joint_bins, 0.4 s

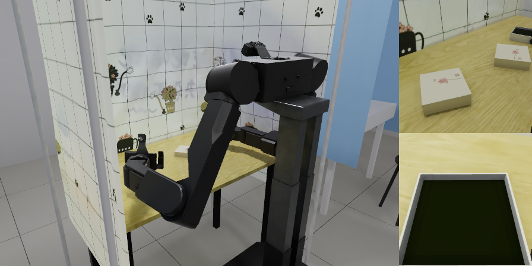R joints -11 9 3 -79 -9 18 26, 524 -175 17, 84 31 -45, 34 -94 0, 98. L joints -13 -39 9 95 36 -45 -5, 360 298 126, 74 -65 -17, -66 -75 0, 99. Camera -562 792 598, 72 -60 -34, -64 -77 0

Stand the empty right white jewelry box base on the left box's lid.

128 128 128 128 128 128 128 224 128 128 128 128 128 128 128 253
